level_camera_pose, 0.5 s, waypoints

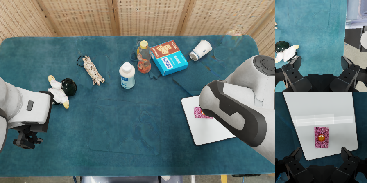R 325 732 226, 0 100 0, -2 0 -100, 85. L -274 563 109, 0 100 -2, -2 -2 -100, 85. Camera 867, 1 93 36, 100 -2 0
R581683306500600500498500400085 L432641277500600498498498400085

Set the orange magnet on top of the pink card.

hold
